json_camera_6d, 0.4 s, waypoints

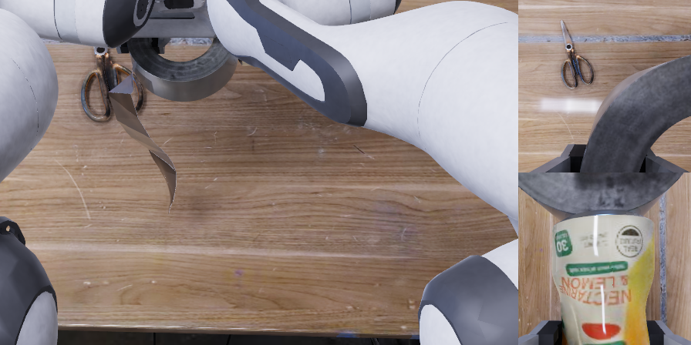R 50 -164 995, 1 42 91, 2 -91 42, 54. L -143 -155 1010, 0 43 90, 100 0 0, 28. Camera 1127, 0 -42 -91
{"right": {"position": [0.050, -0.164, 0.995], "rotation": [-1.000, -0.013, 0.017, 0.019, -0.906, 0.423], "gripper": 0.054}, "left": {"position": [-0.143, -0.155, 1.010], "rotation": [0.005, -0.901, 0.433, 1.000, 0.004, -0.003], "gripper": 0.028}}

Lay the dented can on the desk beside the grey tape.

{"right": {"position": [0.138, -0.104, 1.127], "rotation": [-1.000, -0.014, 0.002, 0.014, -0.909, 0.417], "gripper": 0.047}, "left": {"position": [-0.078, -0.095, 1.142], "rotation": [0.010, -0.906, 0.424, 1.000, 0.008, -0.007], "gripper": 0.021}}
